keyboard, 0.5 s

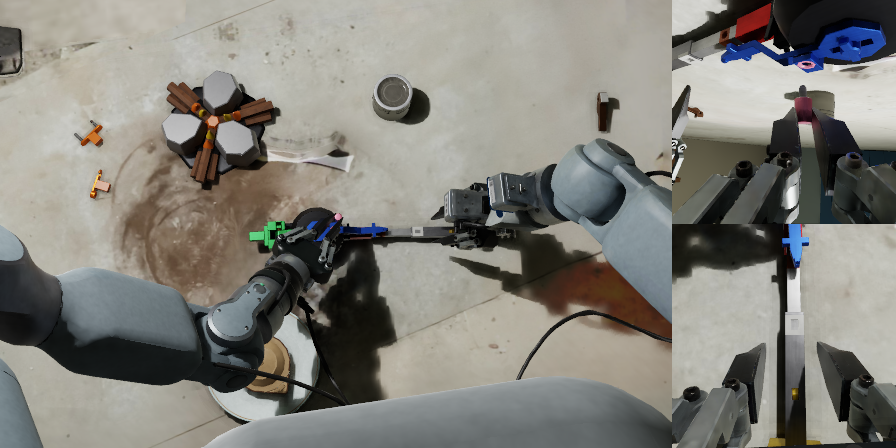R 154 1154 233, -53 85 -2, -4 0 100, 35. L 1 1121 240, 46 59 66, -84 7 53, 10. Camera 1204, 0 98 20, 100 0 0

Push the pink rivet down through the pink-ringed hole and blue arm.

R> x1 L> a8 r2 s11 i3 e4 j2 x10
